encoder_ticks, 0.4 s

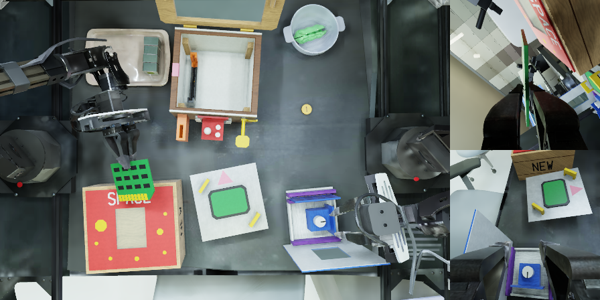R joints 40 -45 50 -21 43 48, -140 -225 235, -25 66 -71, 97 14 -21, 29. L joints 40 11 40 -62 101 -91, -17 195 189, -97 -18 -13, 21 -52 -83, 3. Camera -10 6 886, 3 -2 -100, -1 -100 2
2505,1538,2612,1807,2542,2596,29,2507,2174,2503,1340,3202,1007,3

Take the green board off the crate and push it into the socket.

2505,1538,2612,1807,2542,2596,30,2511,2122,2388,1375,3172,1248,0
